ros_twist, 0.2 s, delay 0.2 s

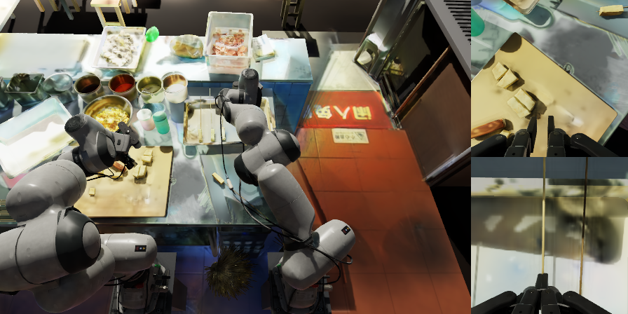R 772 -113 58, 18 1 -98, 7 -100 0, 2. L 386 355 220, 15 -19 -97, -77 -64 0, 17. Camera -184 -33 1255, 50 -2 -86, 0 -100 3

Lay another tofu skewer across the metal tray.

right_twist: {linear: {x: 0.058, y: 0.006, z: 0.019}, angular: {x: 0.00, y: 0.00, z: 0.00}}
right_gripper: {position: 0.002}
left_twist: {linear: {x: 0.000, y: 0.000, z: 0.000}, angular: {x: 0.00, y: 0.00, z: 0.00}}
left_gripper: {position: 0.017}
